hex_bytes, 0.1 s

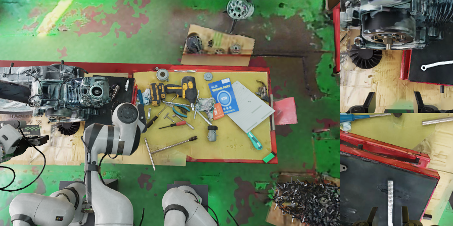R -236 1066 138, -27 96 1, 17 6 -98, 31. L -529 939 67, 16 95 26, 98 -17 3, 48. Camera 1332, 0 98 18, 100 0 0

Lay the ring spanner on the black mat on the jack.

801804804800800800A4F80080080080080080078F
